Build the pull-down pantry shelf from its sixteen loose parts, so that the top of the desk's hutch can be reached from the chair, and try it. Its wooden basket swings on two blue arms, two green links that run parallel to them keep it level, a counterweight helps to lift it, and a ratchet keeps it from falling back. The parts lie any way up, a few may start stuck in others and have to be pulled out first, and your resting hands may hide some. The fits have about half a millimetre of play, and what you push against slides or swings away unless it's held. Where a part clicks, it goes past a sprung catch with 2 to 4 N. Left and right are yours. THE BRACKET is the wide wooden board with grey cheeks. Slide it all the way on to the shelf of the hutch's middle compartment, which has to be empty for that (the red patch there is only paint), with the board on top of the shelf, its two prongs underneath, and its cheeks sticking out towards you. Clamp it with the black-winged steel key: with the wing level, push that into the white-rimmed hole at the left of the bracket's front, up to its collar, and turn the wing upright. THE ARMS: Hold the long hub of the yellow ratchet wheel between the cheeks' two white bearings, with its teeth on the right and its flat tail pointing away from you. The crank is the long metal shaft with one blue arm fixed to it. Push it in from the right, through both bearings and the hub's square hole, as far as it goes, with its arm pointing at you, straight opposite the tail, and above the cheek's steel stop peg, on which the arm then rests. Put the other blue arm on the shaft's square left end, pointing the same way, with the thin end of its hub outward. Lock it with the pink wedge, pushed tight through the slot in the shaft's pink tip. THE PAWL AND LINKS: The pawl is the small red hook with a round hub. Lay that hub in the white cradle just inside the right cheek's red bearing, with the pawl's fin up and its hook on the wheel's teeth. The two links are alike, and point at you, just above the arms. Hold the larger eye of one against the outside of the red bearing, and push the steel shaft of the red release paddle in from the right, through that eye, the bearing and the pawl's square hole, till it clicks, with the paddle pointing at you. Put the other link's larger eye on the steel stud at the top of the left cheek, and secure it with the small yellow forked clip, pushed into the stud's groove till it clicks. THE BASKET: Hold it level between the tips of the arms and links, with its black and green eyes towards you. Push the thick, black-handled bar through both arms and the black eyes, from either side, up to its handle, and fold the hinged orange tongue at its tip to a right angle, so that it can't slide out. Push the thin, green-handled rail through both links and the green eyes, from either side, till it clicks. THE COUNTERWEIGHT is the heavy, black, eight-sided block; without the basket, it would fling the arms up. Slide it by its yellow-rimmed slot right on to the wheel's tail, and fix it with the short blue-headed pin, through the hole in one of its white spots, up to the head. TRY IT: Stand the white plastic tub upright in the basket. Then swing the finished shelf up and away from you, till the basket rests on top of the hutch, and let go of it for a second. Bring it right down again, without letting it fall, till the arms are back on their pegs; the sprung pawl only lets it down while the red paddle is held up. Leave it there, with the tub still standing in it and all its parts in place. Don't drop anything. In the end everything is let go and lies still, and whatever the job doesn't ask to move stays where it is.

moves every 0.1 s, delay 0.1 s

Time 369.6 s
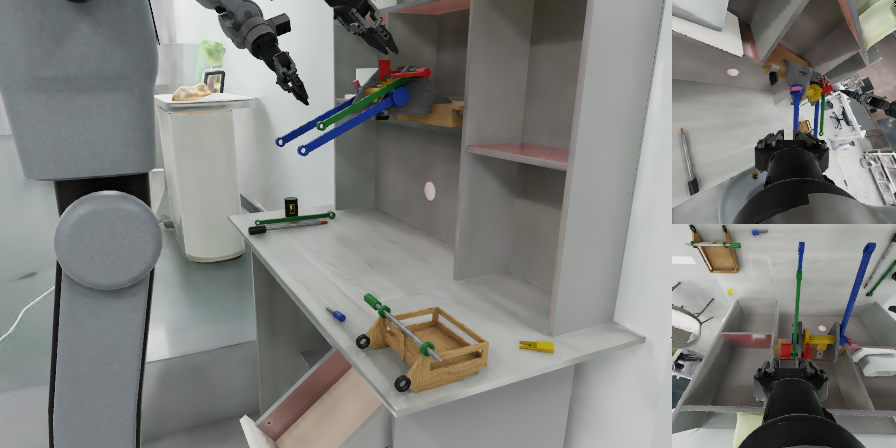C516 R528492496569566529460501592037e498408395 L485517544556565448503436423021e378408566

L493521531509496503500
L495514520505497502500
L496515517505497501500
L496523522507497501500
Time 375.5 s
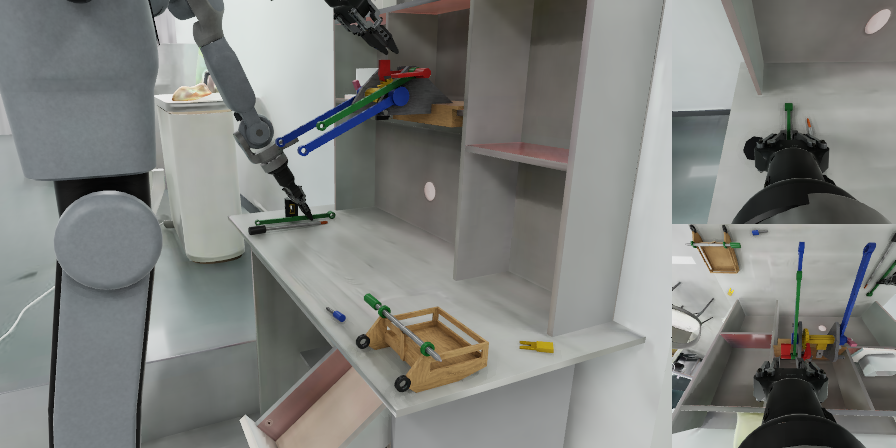C516 R528492496569566529460501592037e498408395 L482604609549586516536496407008e412454583

L499501500500500500494
L499500500500500500494
L499500500500500500494
L499501500
L499501500
L498500500
L498501499
L498501499
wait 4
L499488500
L499475500
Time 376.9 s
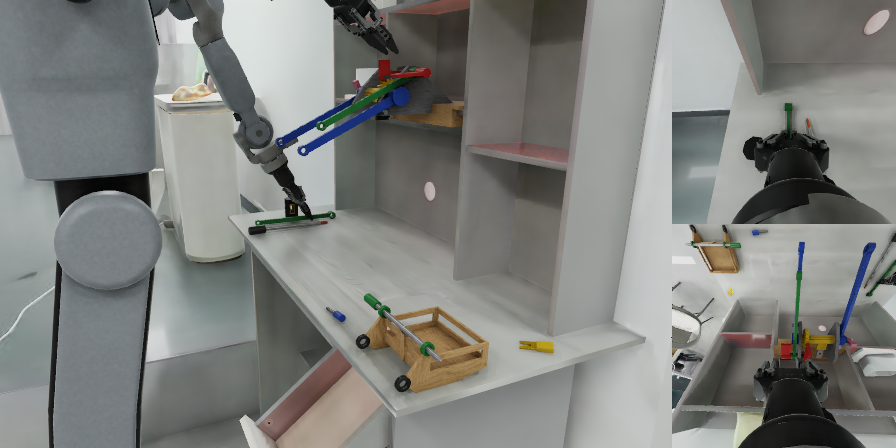C516 R528492496569566529460501592037e498408395 L481603608548586515536497407008e411451583

L503467501
L503467500500499500494
L503468501502496504494
L507468502503493506494
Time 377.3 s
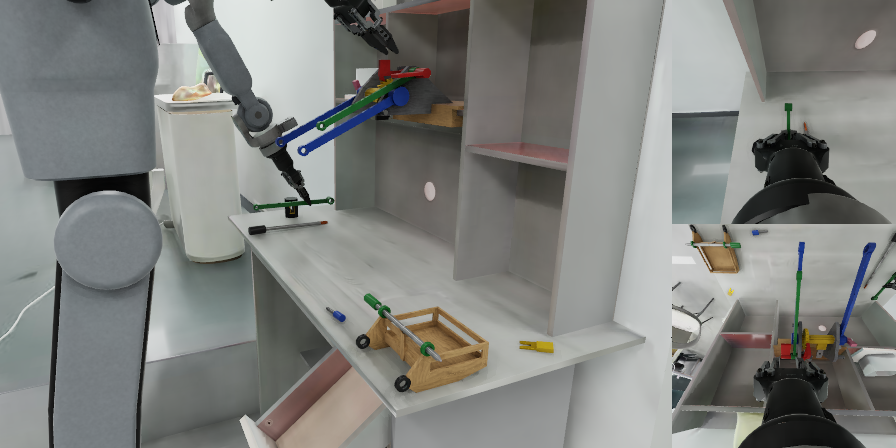C516 R528492496569566529460501592037e498408395 L481592609546587517538498408008e407443582

L513465504504490507494e500478493
L513464510505487508494e504481492
L518459508505486507494
L520456507505487506494
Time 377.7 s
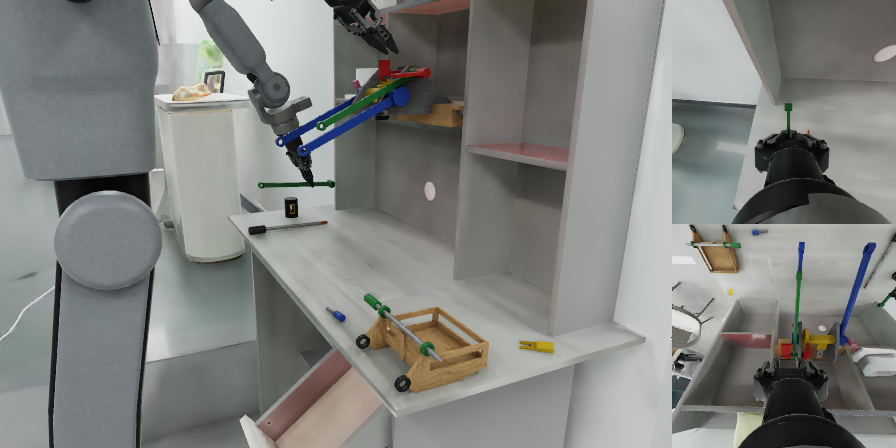C516 R528492496569566529460501592037e498408395 L483578612531590530554509416008e408434579

L517457492503489505494
L515457480501491503494e497485494
L513460465500494502494e489490499
L512464457499496501494
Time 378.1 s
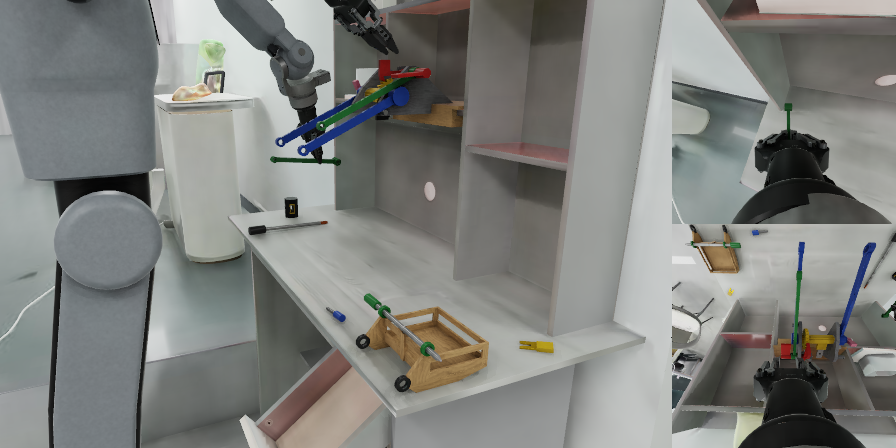C516 R528492496569566529460501592037e498408395 L489559606517591538567517428008e410426575

L511466452498498500494
L510465454498499500494e488495501
L508465455497500499494e480508510
L509466453496500498494
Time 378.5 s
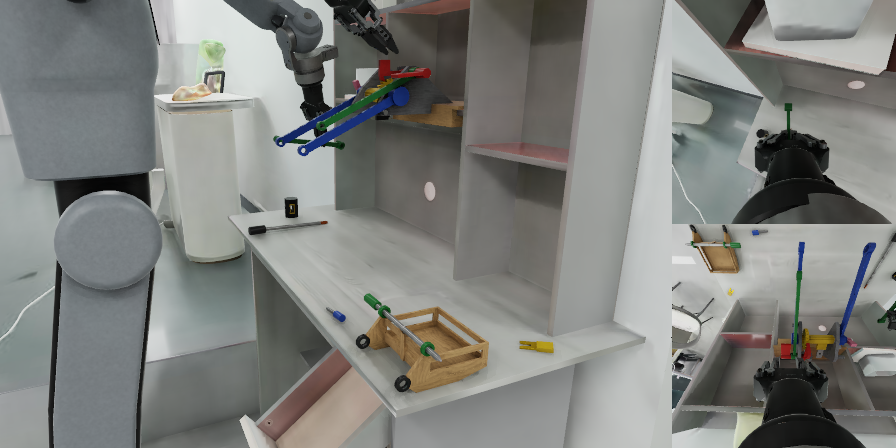C516 R528492496569566529460501592037e498408395 L492547590515592536569516429008e407424575

L508465453496502497494
L508465452495504496494
L509463455496506495494
L512462457496508494494
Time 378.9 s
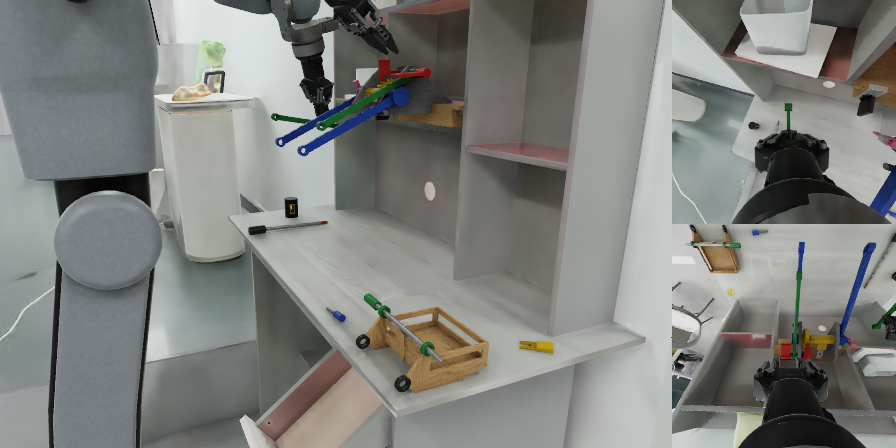C516 R528492496569566529460501592037e498408395 L494533572519593531567511427008e398439583

L516460461498511492494
L518459465498512491494
L518459471501513490494e499505501
L517463475502513489494e492488499
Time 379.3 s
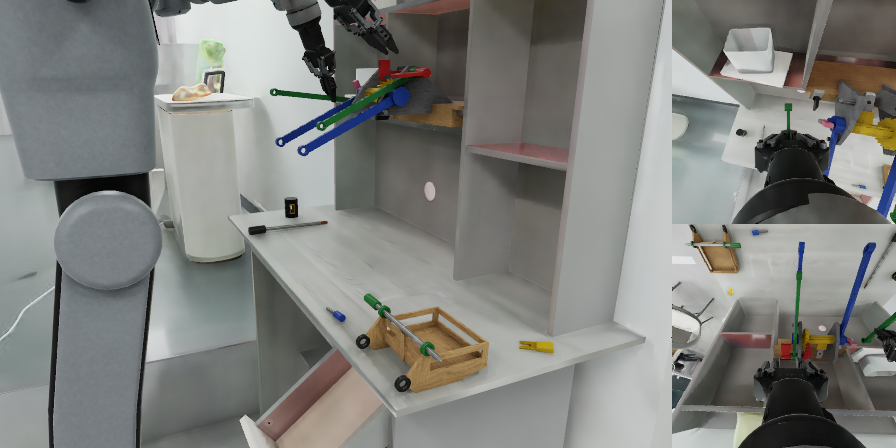C516 R528492496569566529460501592037e498408395 L501514556536590524553501415008e398452586

L513470478504512490494
L511478479504510491494
L507489483502506495494
L505495489e502483496
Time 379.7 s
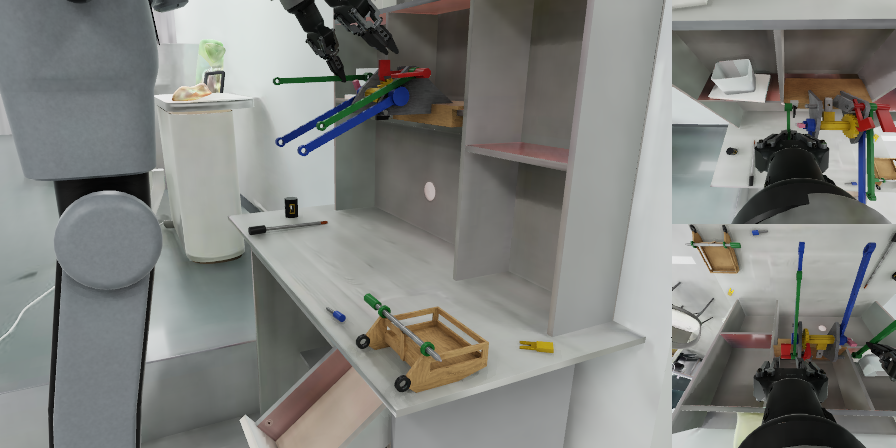C516 R528492496569566529460501592037e498408395 L506506549549584523542500409008e396449585

L505497492e503480496
L504497494
L504498494
L504498494
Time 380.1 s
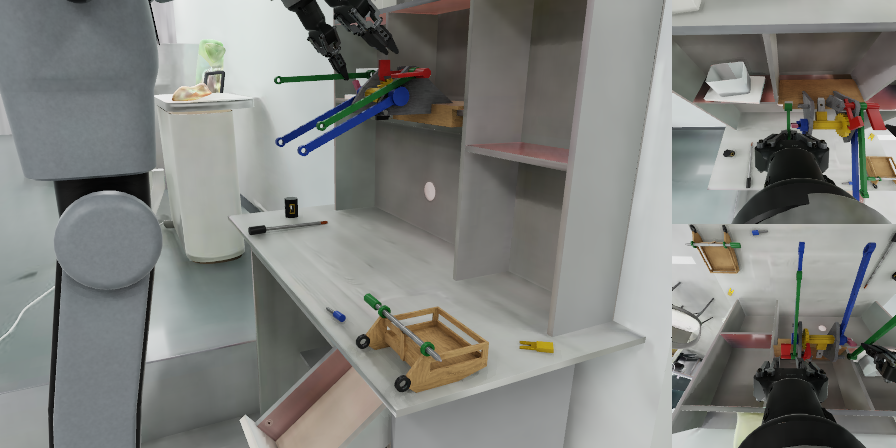C516 R528492496569566529460501592037e498408395 L507505545550584522541500409008e398443584

L503498495e501487497
L502498498e498488497
L502498500
L501499500
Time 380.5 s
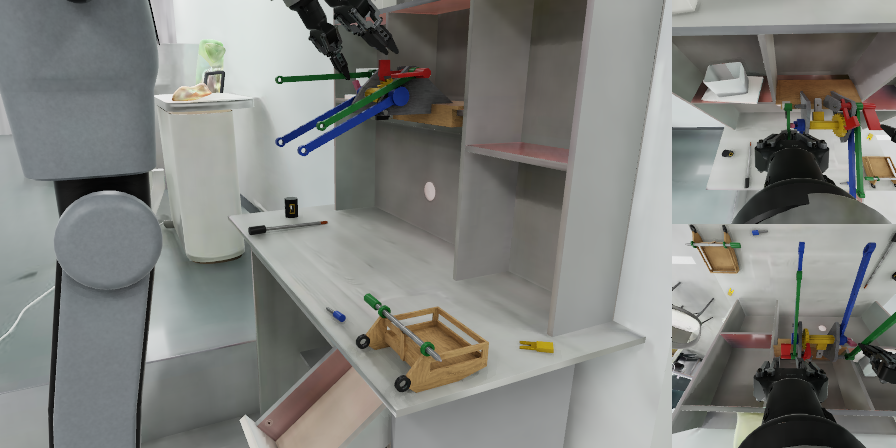C516 R528492496569566529460501592037e498408395 L508505544550584523541500409008e399441583

L502498500
L501498500
L501498500
L501498500
L501498500
L501498500
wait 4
L502500497500500499494
L503500495500500498494
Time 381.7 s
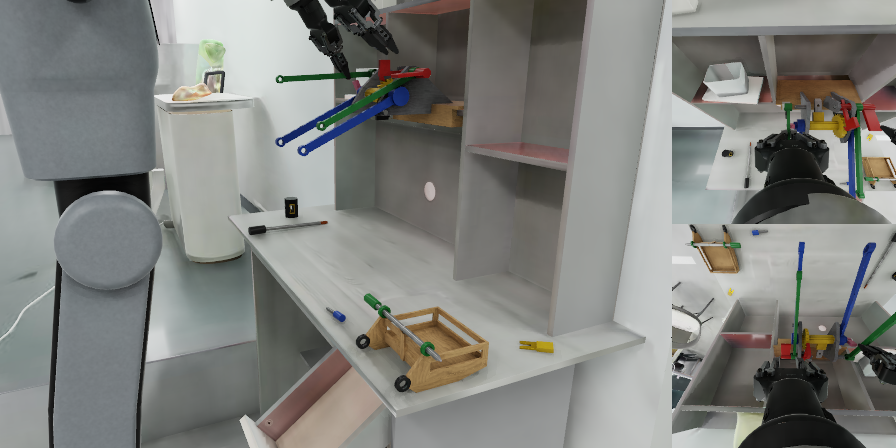C516 R528492496569566529460501592037e498408395 L508505543550583523541500409008e399440583

L502500493
L502502492
L502501494e503490496
L502501494e502488496
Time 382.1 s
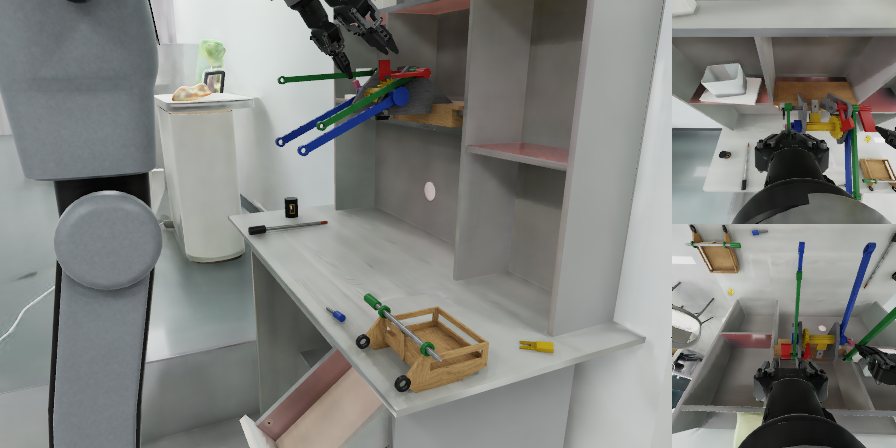C516 R528492496569566529460501592037e498408395 L509505541551583522541499409008e400440583

L502500495
L502500496
L502500496
L503500494
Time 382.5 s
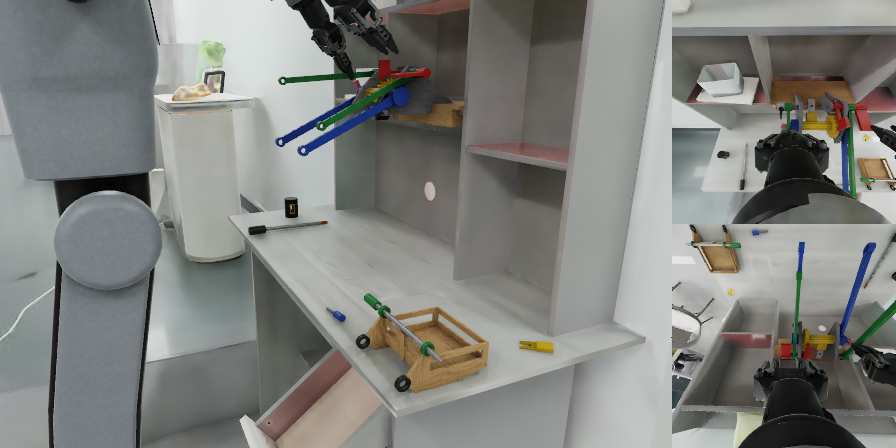C516 R528492496569566529460501592037e498408395 L510505539551583522541499409008e402436581

L502500495
L502499496
L503499494e504492496
L503500495e503492496
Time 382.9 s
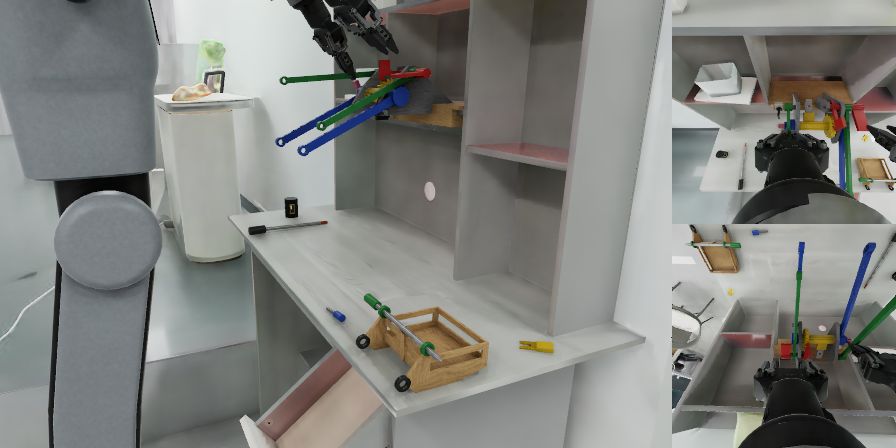C516 R528492496569566529460501592037e498408395 L511505537551583522541499409008e404435581

L502500497
L502500497
L502500496
L501500497
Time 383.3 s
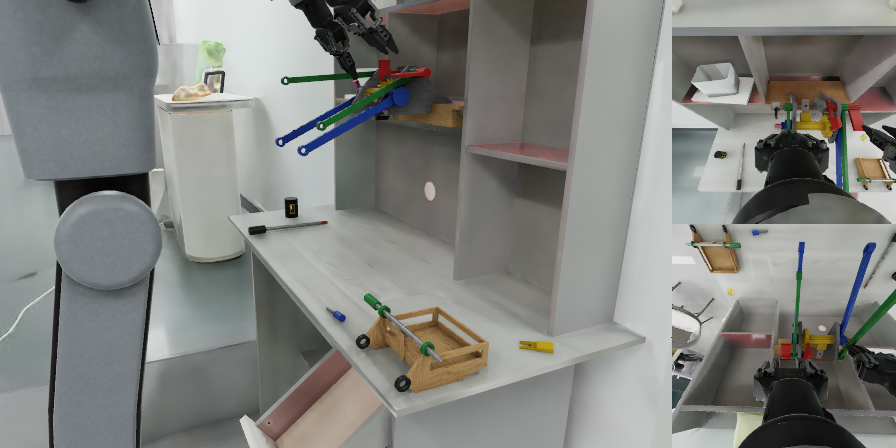C516 R528492496569566529460501592037e498408395 L512505535551583522541499409008e405433580

L501500498
L501500498
L501500498
L501500498
L501500498
L501500498
L501500498
L501500498
L501502499502501495493
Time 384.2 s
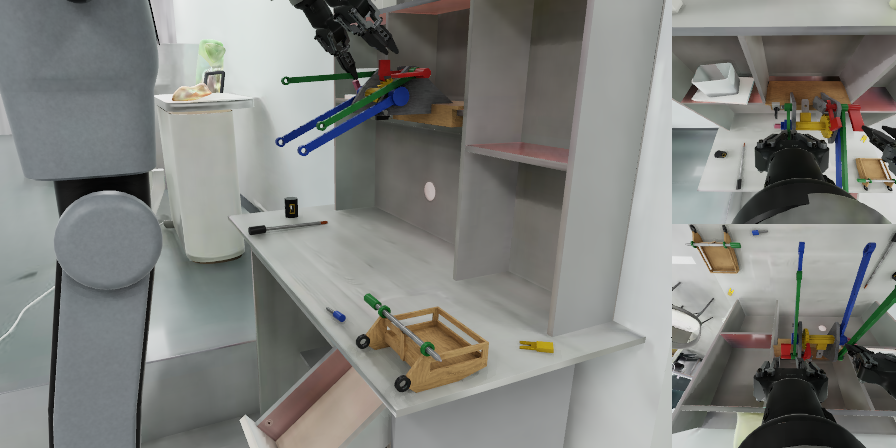C516 R528492496569566529460501592037e498408395 L512505535551583523541500409008e405434580

L501505501504501491493
L501506500505501490493
L501506500505500490493
L501506500504500490493
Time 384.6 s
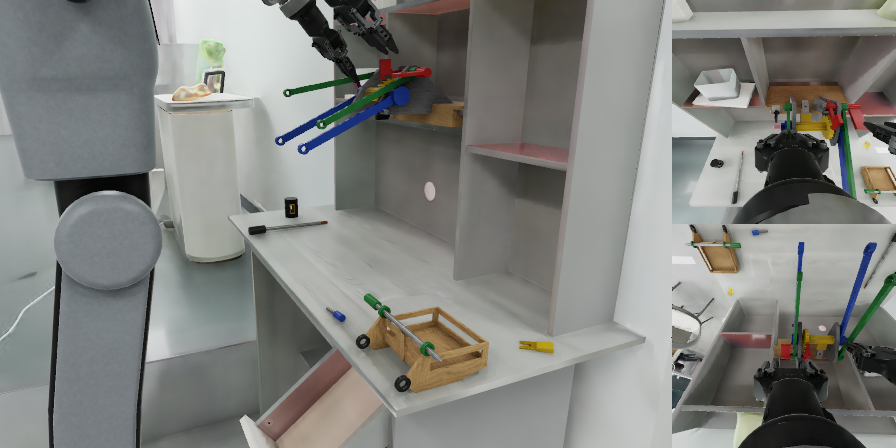C516 R528492496569566529460501592037e498408395 L513507536561575527541500409008e404436581

L501506500504501489493
L502506500505500489493
L502506500505500490493e503500499
L501504500503500495514e502497499
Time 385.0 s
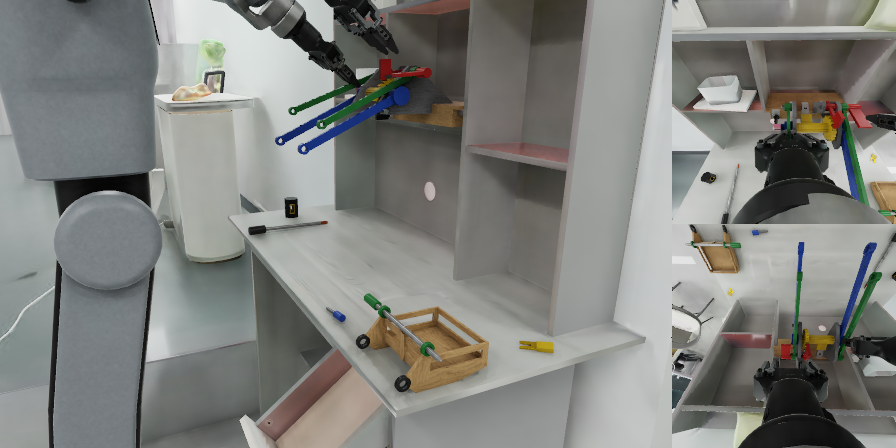C516 R528492496569566529460501592037e498408395 L514509536572562532541500409008e403439582

L499501499500500499510
L500499500500500499507
hold
hold
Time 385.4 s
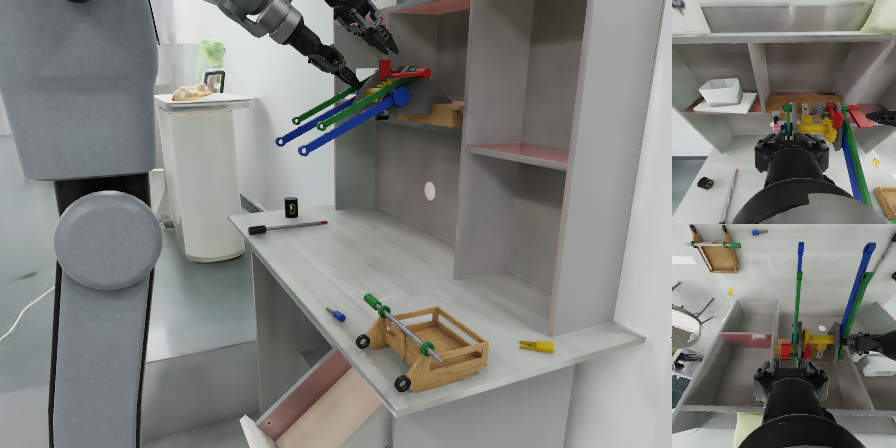C516 R528492496569566529460501592037e498408395 L514509536574559533541500409016e404439582

L499502500
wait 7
R500507487500503503500 L495496498
R499514473500506505500 L491493496
R500518467500508506500 L490489494
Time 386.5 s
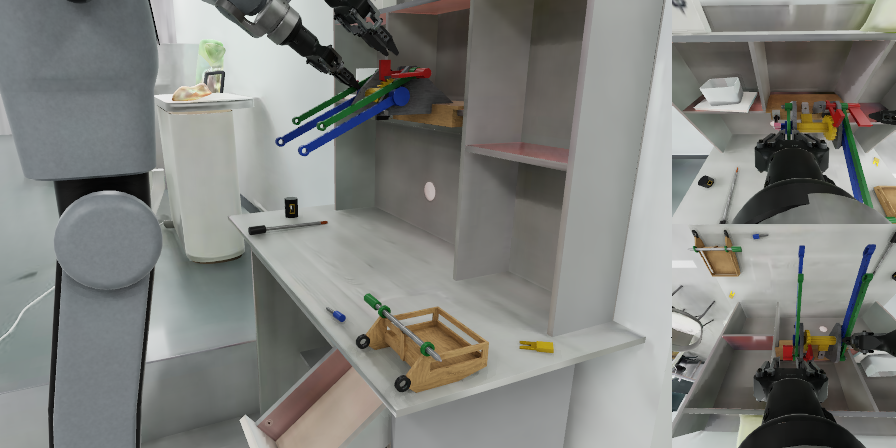C516 R528494491568568527464500593037e498409392 L512508536574559533541499409016e403438582

R502522469500508506500 L489489494
R505524471500507505500e498500488 L489489495e492488498
R505526471499507505500e497499489 L489490495e491486497
R509525474499507504500 L490490495
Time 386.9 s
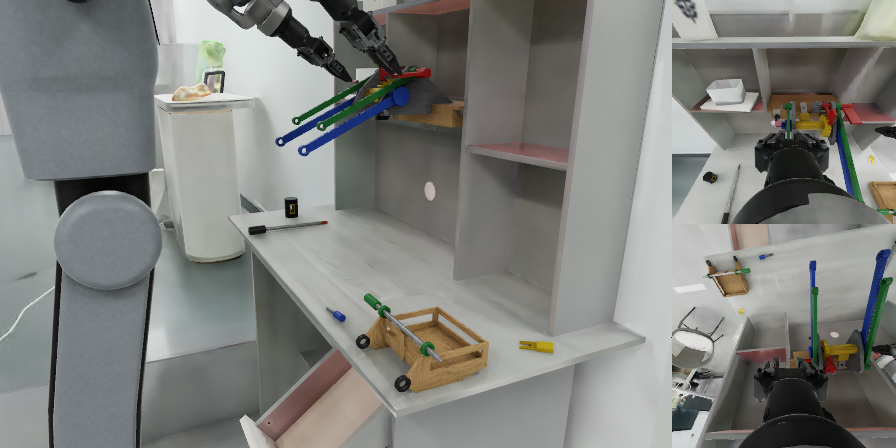C516 R529503481565573520473497596037e499411387 L508505534574559533541499409016e400436582

R510528479499507505500 L489491495
R511531479499507506500 L489490495
R507518488500504503500 L494493497e494489497
R509519490500504502500 L499496499e496488496
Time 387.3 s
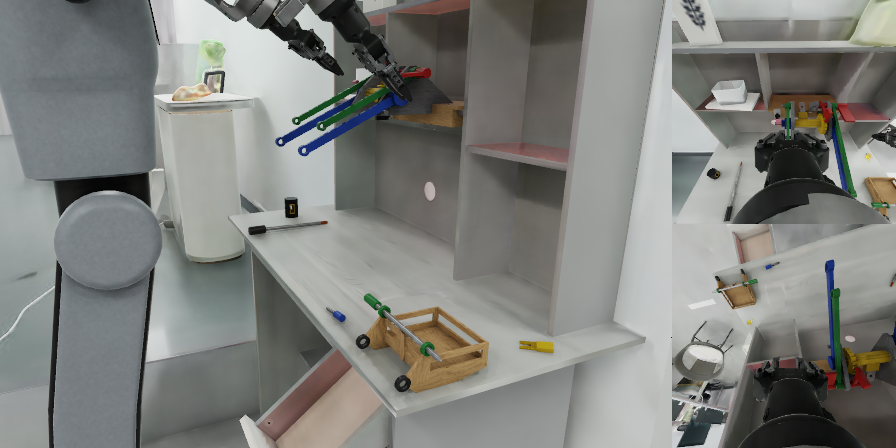C516 R533513472562577514482497598037e501415384 L504502532574559532541499409016e398433581

R512526489500504503500
R515533484500506505500
R509519490500504503500
R510519492500504502500 Le498491496
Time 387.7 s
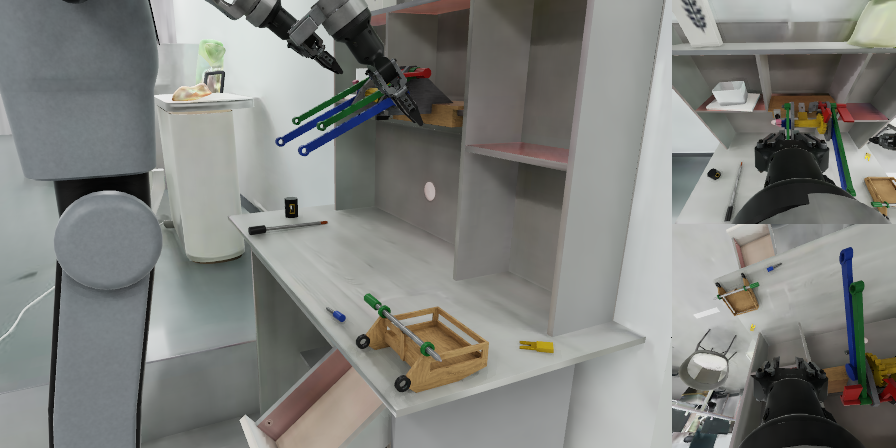C516 R537523467559580510488496599037e504420383 L504501532574559533541500409016e397430580

R514526491500505503500 Le498490496
R516534486499506504500
R511520492500503502500
R510520492500503503500
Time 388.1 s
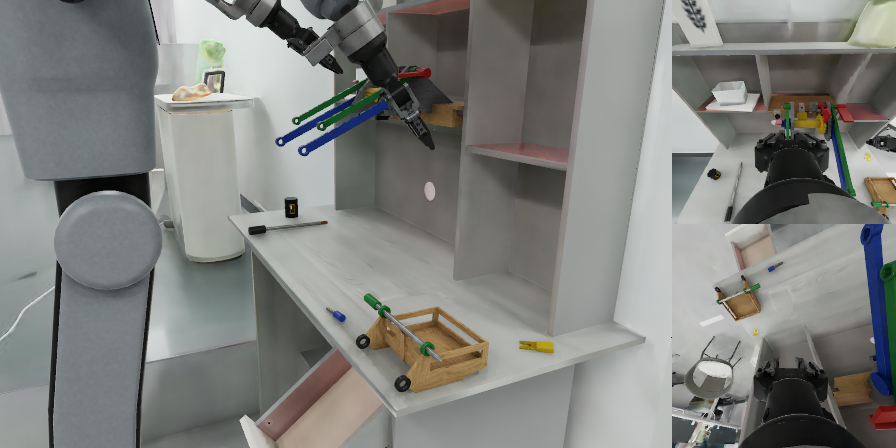C516 R542533463556582506494496600037e507425383 L504501532574559533541500409016e397428579

R514526491500504503500
R517533487499506504500 Le498492497
R511520492500504502500 Le498491496
R511519491500503502500e506517496
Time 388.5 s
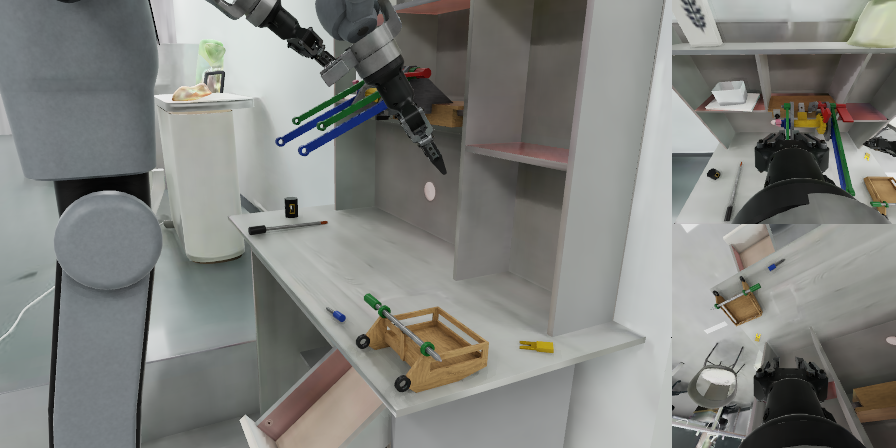C516 R547542461554584504499496600037e509430383 L504501532574559532540499409016e397427578

R514526489500504503500e507521495
R516532486500506504500
R511519492500503502500
R510519490499503502500
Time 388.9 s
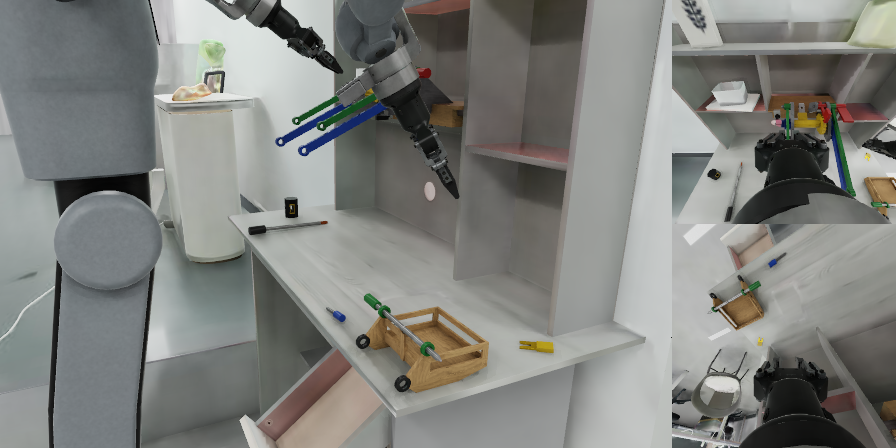C516 R552551457551586501505496600037e512437382 L504501532574559533541500409016e397426578

R513525488500504503500
R516532483500506504500 Le498494497
R510520488499504503500 Le498493497
R510518487499504502500e503516495
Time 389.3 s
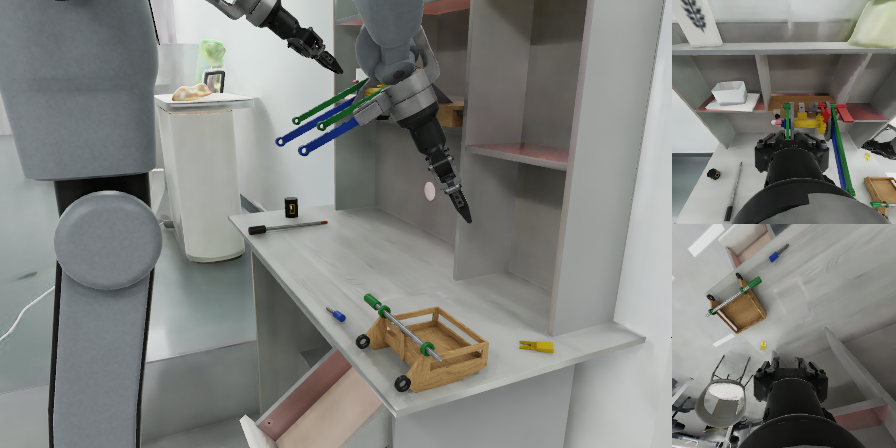C516 R557561451546589498511497599037e513443381 L504501532574559533541500409016e397425577

R513523484500504503500e503520493
R514530479500506504500
R509517488500504502500
R508518486500504503500
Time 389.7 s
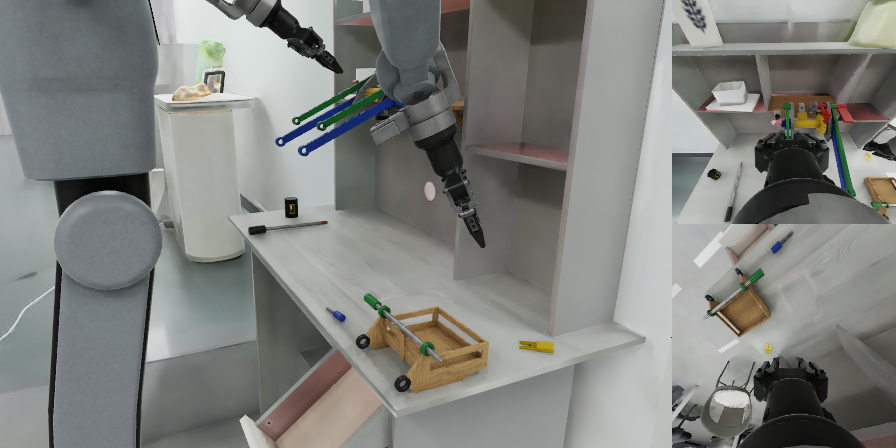C516 R562570446543590495517498599037e514449379 L504501532574559533541500409016e396424577

R511523482500504504500
R515527475499506503500
R509517484499504502500
R508517485500503502500e500514494
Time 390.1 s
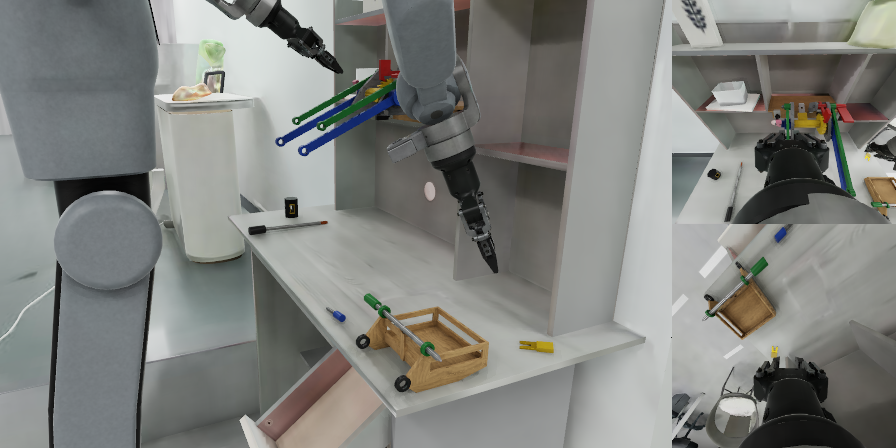C516 R566578439539592492523499597037e515454378 L504501532574559533541500409016e396424577

R510520483500504503500e500517493
R510523479500505503500
R509516486500504502500 Le498495498
R507514490 Le498495497
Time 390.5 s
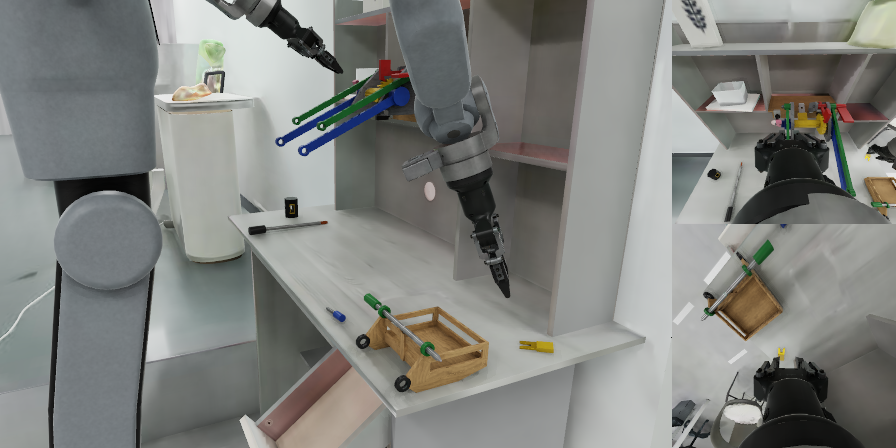C516 R569585433535593490527500596037e515458376 L504501532574559533541500409016e396424577

R507513494
R505512495500501501500
R504510495
R504509497
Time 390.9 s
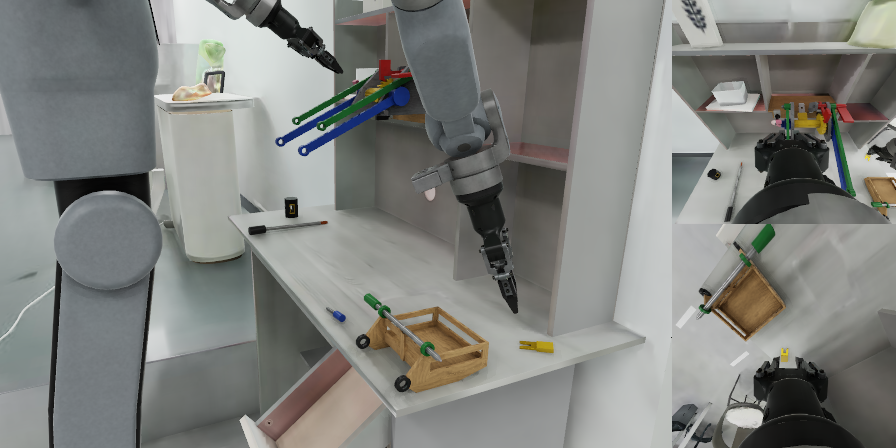C516 R572590430534594490529500596037e515461377 L504501532574559533541500409016e396423577

R502508498
R502507497
R502506497500501501500
R502506497
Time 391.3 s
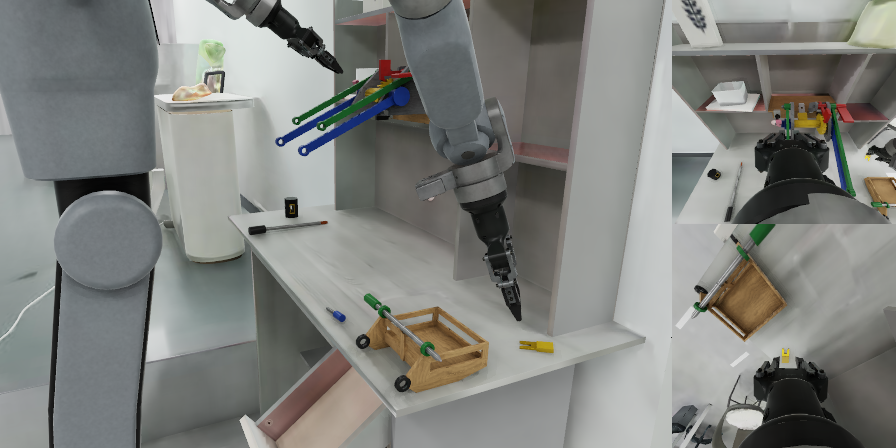C516 R572592429533594490529500596037e515463377 L504501532574559533541500409016e396423577

R502506498
R501504500
hold
hold
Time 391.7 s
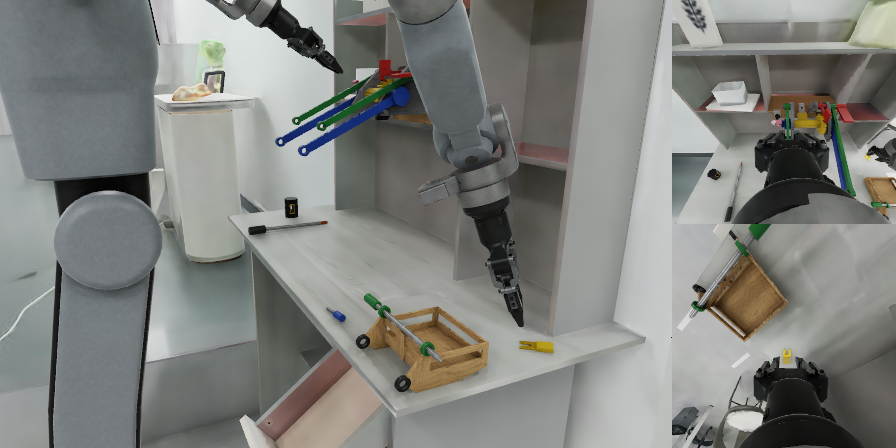C516 R573593428533594489530500595037e515464378 L504501532574559533541500409016e396423577

hold
R502508502500502500500
R503514503500504500500
R502512502500503500500
R503509500
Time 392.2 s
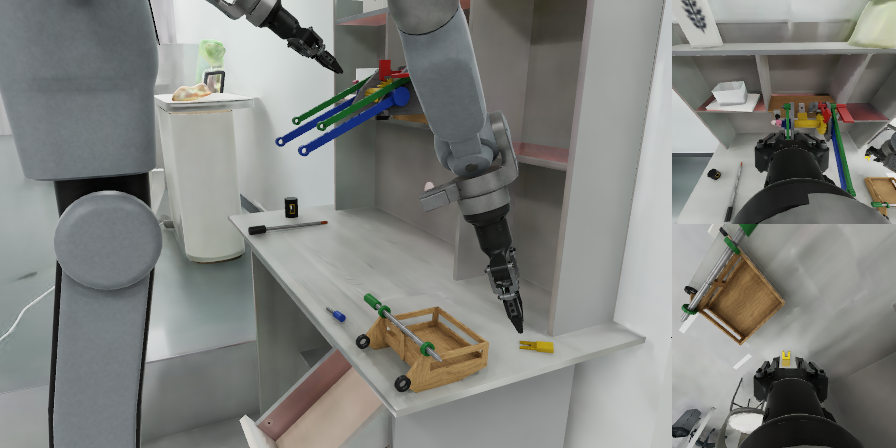C516 R573598429532594488533501594037e516467380 L504501532574559533541500409016e396423577

R504509500
R503509500
R502505500
R502504500
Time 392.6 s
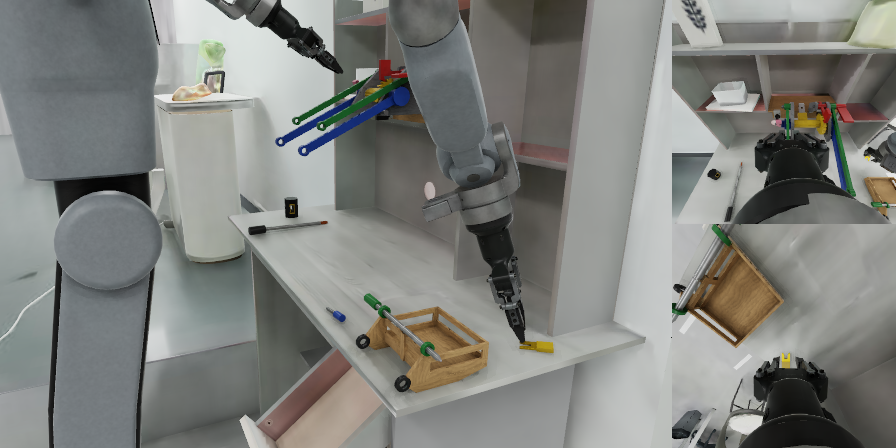C516 R574601429532594488533500594037e516469382 L504501532574559533541500409016e396423577

R502505500
R502506500
R502505500
R502505500
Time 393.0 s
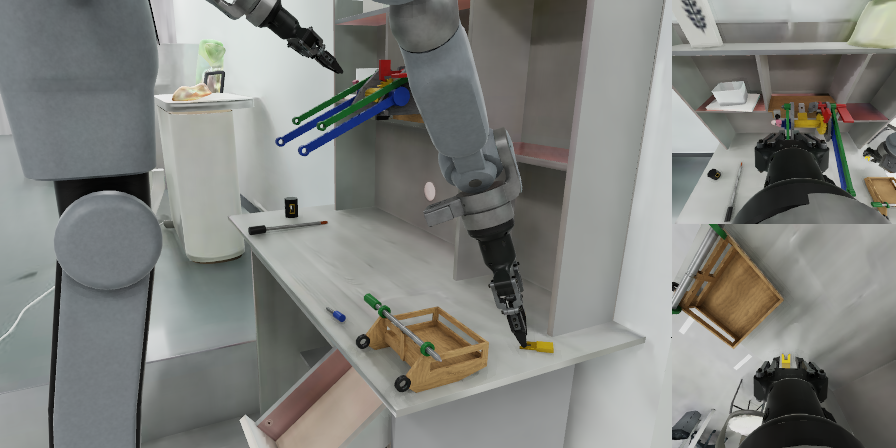C516 R575603428532594488533500594037e516470382 L504501532574559533541500409016e396423577

R501503500500500500463
R501501500500500500463
R501500500500500500476
R500500500500500500480
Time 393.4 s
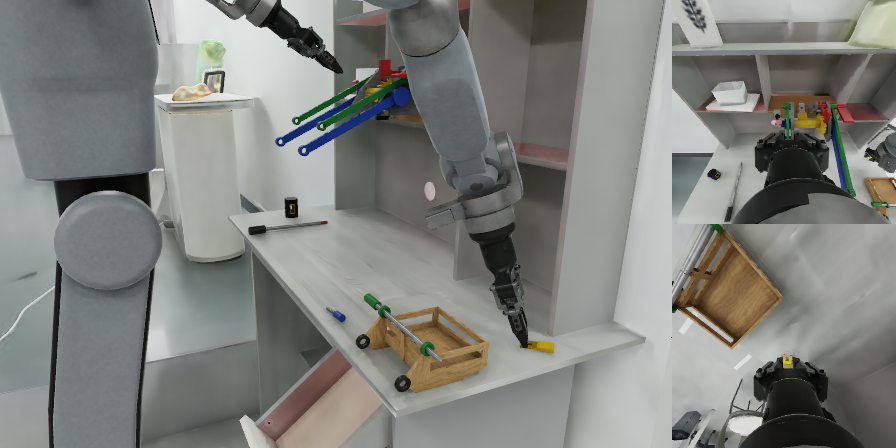C516 R576604428532594488533500594022e516471383 L504501532574559533541500409016e397423576

R500500501500500500480
R500500501500500500480
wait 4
R500490500 L506498486504505500500
R500479500 L513495473508511499500
R502479501 L512496476507510499500
R501478501 L510498477508509499500
